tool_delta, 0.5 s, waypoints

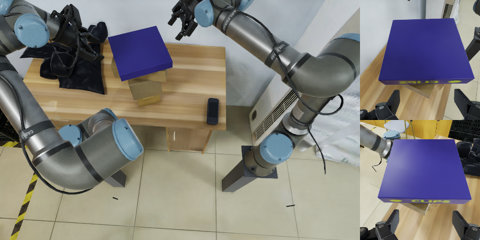R -15 653 721, -60 76 -23, -35 0 94, 88. L -295 651 616, 60 77 22, 35 0 -94, 88. Camera 1065, 2 90 44, 100 -2 0

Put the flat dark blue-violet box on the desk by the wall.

R494499511500500500462 L497500511500492500462
